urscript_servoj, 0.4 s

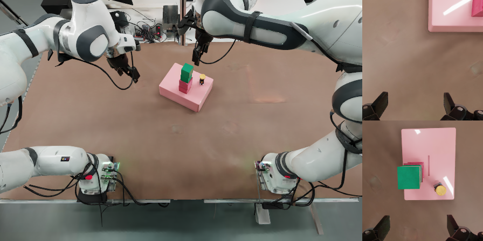R joints 19 19 30 -80 -10 96 -11, 467 -72 390, -1 0 -100, 88 -47 -1, 85. L joints -1 -18 -29 -129 -9 113 4, 397 284 333, -1 0 -100, -48 -88 0, 84. Camera -52 21 935, 35 1 -94, 0 -100 -1
servoj([0.3396, 0.3241, 0.5216, -1.3985, -0.1671, 1.6775, -0.1900]) # right
rq_move(2) # right
servoj([-0.0142, -0.3198, -0.5095, -2.2460, -0.1612, 1.9714, 0.0656]) # left
rq_move(3) # left

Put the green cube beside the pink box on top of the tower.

servoj([0.2547, 0.1304, 0.5198, -1.6346, -0.0827, 1.7507, -0.2457]) # right
rq_move(0) # right
rq_move(1) # left
